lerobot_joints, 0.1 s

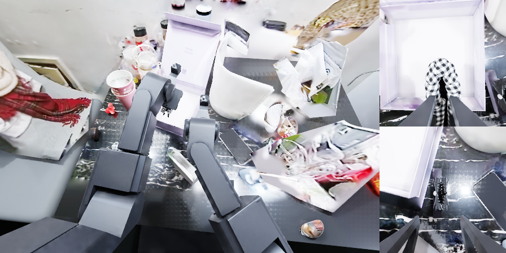R joints -4 -13 29 -93 19 -34 80, 487 -14 106, 43 -5 -90, -12 -99 0, 55. L joints 21 3 -11 83 1 -13 -80, 607 91 122, 40 -11 -91, -41 -91 -7, 13. Torso joints 27. Base. Camera 219 25 614, 50 0 -87, -1 -100 0
{"right_j1.pos": -3.6, "right_j2.pos": -13.3, "right_j3.pos": 28.6, "right_j4.pos": -93.5, "right_j5.pos": 18.6, "right_j6.pos": -33.8, "right_j7.pos": 79.7, "right_grip.pos": 55, "left_j1.pos": 20.9, "left_j2.pos": 2.5, "left_j3.pos": -10.7, "left_j4.pos": 83.0, "left_j5.pos": 0.9, "left_j6.pos": -13.4, "left_j7.pos": -79.5, "left_grip.pos": 13, "t1.pos": 26.7, "forward.pos": 0.0, "left.pos": 0.0, "turn_left.pos": 0.0}

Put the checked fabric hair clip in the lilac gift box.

{"right_j1.pos": -3.6, "right_j2.pos": -13.3, "right_j3.pos": 28.6, "right_j4.pos": -93.5, "right_j5.pos": 18.6, "right_j6.pos": -33.8, "right_j7.pos": 79.7, "right_grip.pos": 55, "left_j1.pos": 29.0, "left_j2.pos": 3.0, "left_j3.pos": -14.6, "left_j4.pos": 71.6, "left_j5.pos": 4.5, "left_j6.pos": -11.9, "left_j7.pos": -76.8, "left_grip.pos": 6, "t1.pos": 26.7, "forward.pos": 0.0, "left.pos": 0.0, "turn_left.pos": 0.0}
